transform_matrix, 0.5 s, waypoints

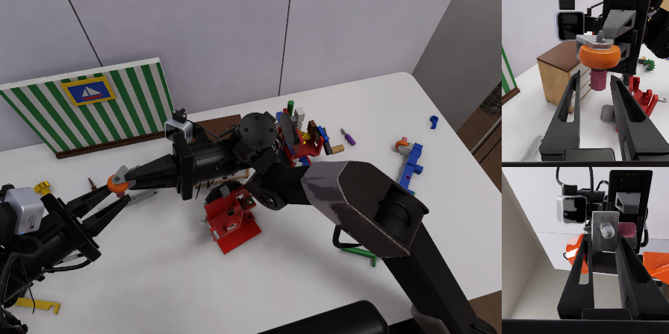R 326 131 248, -17 96 21, -12 19 -97, 18. L 321 161 229, 51 -86 -5, -86 -51 4, 24. Camera 58 25 663, 51 -13 -85, -26 -97 0
right matrix: 0.979 -0.120 -0.166 0.326 0.187 0.189 0.964 0.131 -0.085 -0.975 0.207 0.248; gripper: 0.018
left matrix: 0.056 -0.857 0.512 0.321 -0.025 -0.514 -0.857 0.161 0.998 0.035 -0.051 0.229; gripper: 0.024

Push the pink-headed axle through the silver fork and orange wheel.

right gripper: 0.000
left matrix: 0.052 -0.868 0.494 0.308 -0.066 -0.496 -0.866 0.179 0.996 0.013 -0.083 0.229; gripper: 0.042
